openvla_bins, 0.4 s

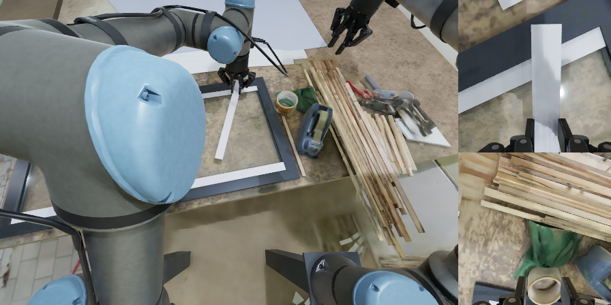R 360 -356 639, -16 48 86, 42 83 -38, 37. L 28 -244 740, 2 43 90, 98 19 -11, 26. Camera 650, 1 -41 -91

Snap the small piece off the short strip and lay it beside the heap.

140 131 125 128 128 127 106 171 139 133 125 102 72 1
